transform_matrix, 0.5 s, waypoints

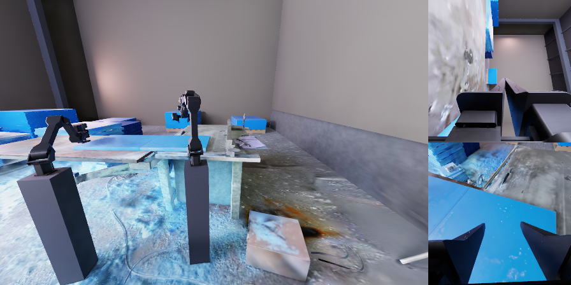R 439 -313 199, 70 15 -70, 20 -98 0, 65. L 644 571 92, 96 29 2, -2 -1 100, 0. Camera -842 -387 378, 95 -14 -28, -15 -99 0
right matrix: 0.685 0.205 0.699 0.439 0.141 -0.979 0.148 -0.313 0.714 -0.003 -0.700 0.199; gripper: 0.065
left matrix: -0.293 -0.018 0.956 0.644 0.956 -0.014 0.293 0.571 0.008 1.000 0.021 0.092; gripper: 0.000

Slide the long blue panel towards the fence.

right matrix: 0.685 0.205 0.699 0.439 0.142 -0.979 0.149 -0.313 0.715 -0.003 -0.700 0.199
left matrix: -0.250 -0.022 0.968 0.646 0.968 -0.007 0.250 0.550 0.001 1.000 0.023 0.093
